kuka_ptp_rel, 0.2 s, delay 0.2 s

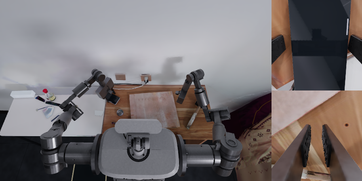R joints 150 -70 -117 -81 43 128 -37, 489 -335 76, 0 -1 -100, 90 -43 1, 15. L joints -133 -79 141 -77 -53 94 72, 545 252 15, -12 -23 -97, -88 48 0, 93. Camera -123 -4 1251, 51 3 -86, 2 -100 -2

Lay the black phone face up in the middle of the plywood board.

R: GRIP(13.2)
L: GRIP(36.2)
